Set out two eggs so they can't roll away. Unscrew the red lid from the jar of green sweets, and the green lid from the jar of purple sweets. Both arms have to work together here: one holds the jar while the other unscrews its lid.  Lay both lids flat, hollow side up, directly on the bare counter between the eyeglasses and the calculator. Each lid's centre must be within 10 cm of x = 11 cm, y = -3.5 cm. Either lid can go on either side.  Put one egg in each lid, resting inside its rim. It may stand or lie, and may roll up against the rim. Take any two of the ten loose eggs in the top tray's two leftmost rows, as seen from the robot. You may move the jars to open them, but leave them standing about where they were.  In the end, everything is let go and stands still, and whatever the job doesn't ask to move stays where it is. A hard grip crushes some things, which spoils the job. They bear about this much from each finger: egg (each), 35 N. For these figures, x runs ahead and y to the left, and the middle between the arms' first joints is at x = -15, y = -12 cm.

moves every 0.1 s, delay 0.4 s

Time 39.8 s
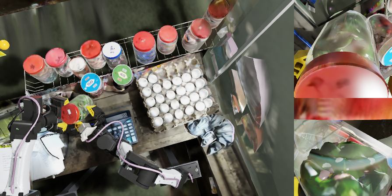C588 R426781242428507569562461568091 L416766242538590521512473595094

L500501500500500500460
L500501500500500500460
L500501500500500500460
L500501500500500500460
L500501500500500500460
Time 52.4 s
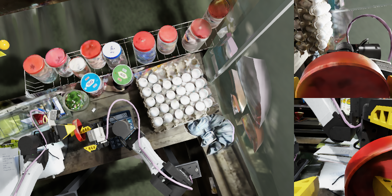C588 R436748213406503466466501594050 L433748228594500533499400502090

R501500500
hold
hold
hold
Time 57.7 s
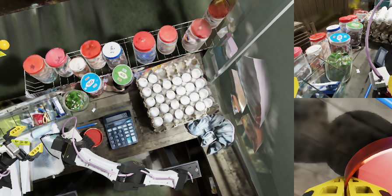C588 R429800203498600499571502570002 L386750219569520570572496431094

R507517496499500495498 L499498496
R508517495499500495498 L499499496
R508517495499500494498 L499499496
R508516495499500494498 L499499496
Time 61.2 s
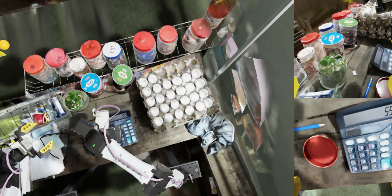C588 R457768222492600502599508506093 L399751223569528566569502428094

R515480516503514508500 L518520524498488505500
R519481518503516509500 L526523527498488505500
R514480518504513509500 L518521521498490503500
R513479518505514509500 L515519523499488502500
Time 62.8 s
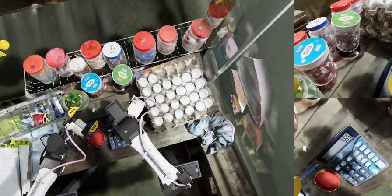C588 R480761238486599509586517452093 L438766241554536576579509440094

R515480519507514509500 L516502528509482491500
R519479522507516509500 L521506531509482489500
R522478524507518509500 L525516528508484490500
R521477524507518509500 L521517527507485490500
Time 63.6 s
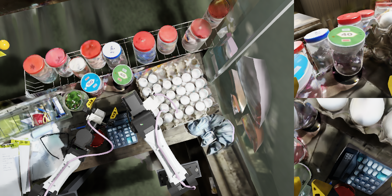C588 R493759247484598515566521428093 L458773254541523588590506457094

R509477516509509507500 L505513514503493496500
R508477516509508507500 L505516511502494497500
R507477514509507506500 L504516508501495497500
R504478513508505506500 L502513507501495497500
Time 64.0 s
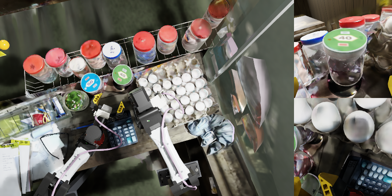C588 R497759251485597517556523420093 L463777260536518592593503463094

R504478512508505506500 L501512506501495498500
R504478513508504506500 L501512506502496498500
R504477513509504505500 L502514506501496498500
R504477513509504505500 L502516506501496499500
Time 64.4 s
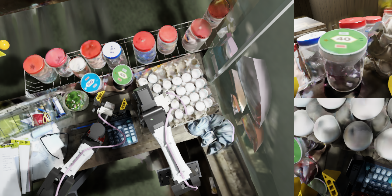C588 R500758253484597519549524416093 L466779263535516592593502464094

R502477513509503505500 L501514504501496499500
R502477512509503505500 L500511503501496499500
R501477512509502505500 L498509502501496499500
R500477511509501505500 L497508502501496499500
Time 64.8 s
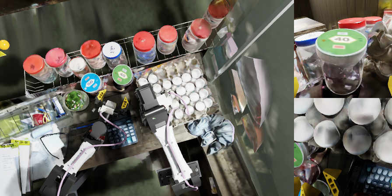C588 R502758254484597519546524415093 L467781264535515593594502465094

R500477511509501505500 L497509502501496499500
R499477511509501504500 L497509502501496499500
R499479509508501504500 L497508501500496499500
R499486505506500503500 L498505500
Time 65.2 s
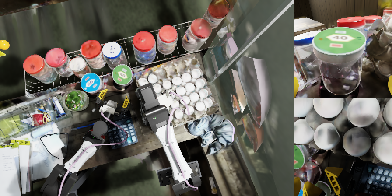C588 R502758254484597519545524414093 L468782265535515592593502464094

R500495503503500501500
hold
R500504500
R500504500
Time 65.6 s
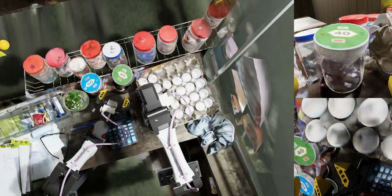C588 R502753256481595525543531415093 L467784265532515593594502467094

R500504499
R500504499
R500504499
R500504499
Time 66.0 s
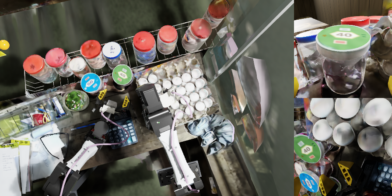C588 R502751257480594528542534416093 L467783265531514594595501469094

R500504500
R500504499
R500504499
R501504500
R501503500
R501502501
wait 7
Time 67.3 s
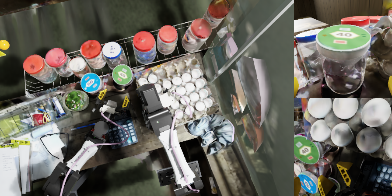C588 R502752257481594527542533416093 L467783265531514594595501469094

L501503505
L503505510
L506509520
L509511527
L510511529
L507510527
L502508522
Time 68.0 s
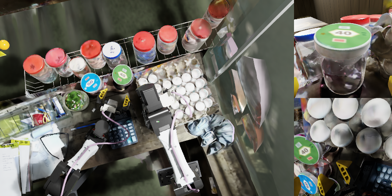C588 R502752257481594527542533416093 L468785267531514594595501469094

L501505519
L501503517
L501502515
L500502513
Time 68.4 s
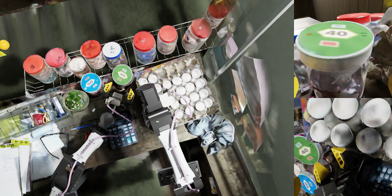C588 R502752257481594527542533416093 L473789275531514594595500468094

L499502512
L499503511
L500503511
L501504510
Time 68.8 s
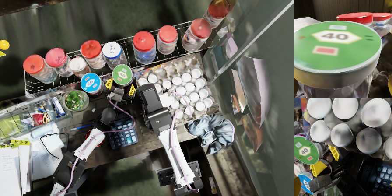C588 R502752257481594527542533416093 L474790280531514594595500468094

L501504507
L501503503
L500503501
L500503501
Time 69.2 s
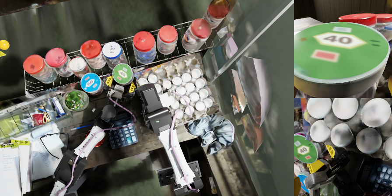C588 R502752257481594527542533416093 L474790283530513594595500469094

L500503501
L500503501
L501503501
L501502501
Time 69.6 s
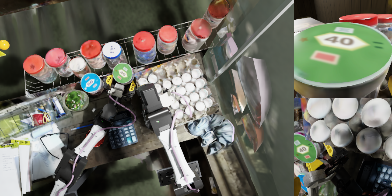C588 R502752257481594527542533416093 L474791284530514594595500469094

hold
hold
hold
hold
L500500499500501500460
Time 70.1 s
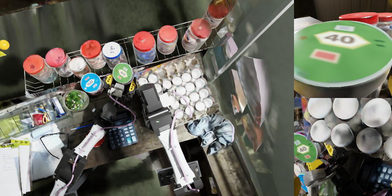C588 R502752257481594527542533416093 L474791284531514594595500469094

L500500499500501500460
L501500499500500500460
L501500499500500500460
L500500499500500500460
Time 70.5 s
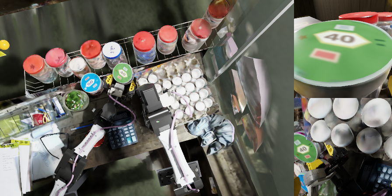C588 R502752257481594527542533416093 L474791285531515594595500469086

L498492499
L497484497
L496471492501500501490
L494457487502500502490
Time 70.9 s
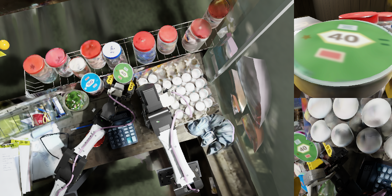C588 R502752257481594527542533416093 L474791285531515594595500468085

L493454488503500502490
R495500500 L492444485507499502490
R490501501500500501500 L492434480512498503490
R491501501 L493433483513498501490
R478502501500501503500 L494431477519498503490
R468501503500501505500 L494430473524498504490
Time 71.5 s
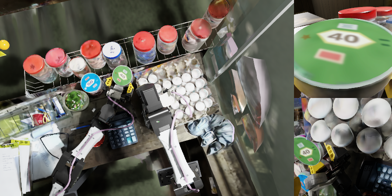C588 R502752257481594527542533416093 L472791281532520593594503467085

R472500503501501504500 L493431480523497501490
R479500503501502504500 L496431488522497499490
R481499503501502504500 L495433489523497498490
R477499504501502505500 L492434485525497498490
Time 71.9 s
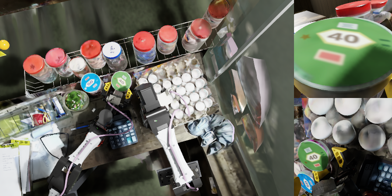C588 R499753257480594527543533416093 L470789273532523592593511464085

R474500504501501505500 L492435483525496499490
R476500503501501504500 L493436486524496498490
R479499503500502504500 L494437488522496497490
R484498502501502504500 L494437493520496495490
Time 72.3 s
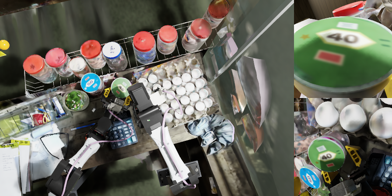C588 R493753258478594527542534416093 L470789267533519592590522463084

R487499501500502504500 L494438494519496495490
R488500500500501503500 L494439494519496494490
R487501500500501503500 L493440492519496494490
R485500501500500503500 L493440492519496494490
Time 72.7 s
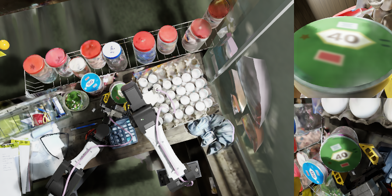C588 R486753259476593527542535416093 L469788262533514593588530464084

R486500501500501503500 L494441493519496494490
R489499501500501503500 L495441495517496493490
R492499500 L495441498516496492490
R494499500 L495441499515496491490
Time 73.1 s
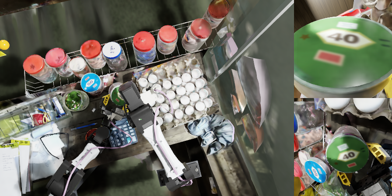C588 R484753259475593528541536416093 L468788260534511594587535465084

R494500500 L495441500515496491490
R494500499 L495441500515496491490
R494500499 L495441500515496491490
R494500499 L495442500515497490490
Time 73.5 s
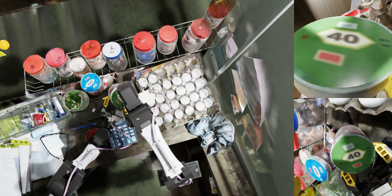C588 R483753260474593528540536416093 L468788258534509594586538465084

R496500500 L497446500514498490490
R498501500 L499458500512499492490
L500475500508500495490
L500492500503501498490
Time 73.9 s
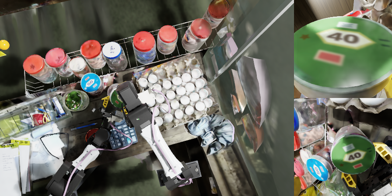C588 R482753259474592528539537416093 L468786258532508594586539468084

hold
L501504500
L501504500
L501504500
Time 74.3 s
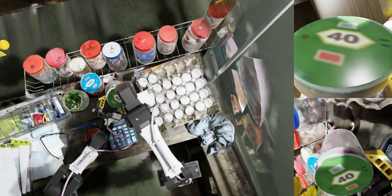C588 R481753260473592528539537416093 L467773258530494595590535474084

L501504500
L501504500
L501504500
L501504500
L501503500
L500503500
L500503500
L500503500
L500503500
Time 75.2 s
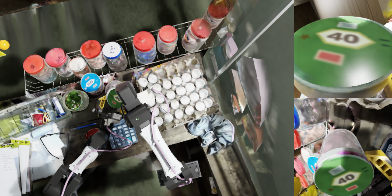C588 R481753260473592528539537416093 L467773258531493595590535473084

L500503500
L500503500
L500503500
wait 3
R501504502503501499500
R502509504506502498500
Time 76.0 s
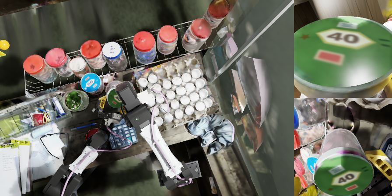C588 R481753259473592528539537416093 L467773258531494595589536473084

R503517509510503497500
R502514514514504497500
R500502515514504499500
R496498518513503501500
R494499517510503502500 L500498500
R495500513507502502500 L500497500
